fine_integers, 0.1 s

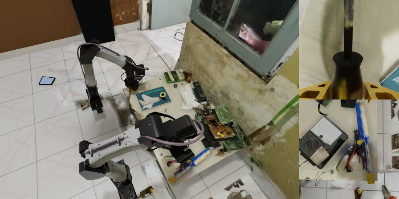R 276 -349 316, 50 1 -86, 2 -100 1, 94. L 283 240 31, 2 -1 -100, 48 -88 2, 27. Camera 55 -517 938, 26 54 -80, 90 -44 0
27567,-34911,31617,-30328,-378,-8171,9400,28272,24015,3137,30301,7789,289,2671

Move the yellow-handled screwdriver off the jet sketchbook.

27571,-34911,31629,-30327,-379,-8179,9400,27482,24614,1758,30501,7705,-219,1632
